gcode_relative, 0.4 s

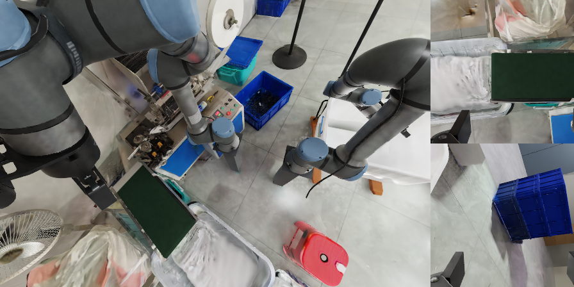R 242 -630 774, -51 -82 -28, -36 -9 93, 88. L -423 288 1360, -43 23 -87, 35 94 7, 87. Camera -344 -23 1658, 29 30 -91, 35 -92 -19

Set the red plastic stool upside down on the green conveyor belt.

T1 G91 G1 X-118.0 Y-109.6 Z4.2 A-7.4 B10.7 C-3.5 S87.6
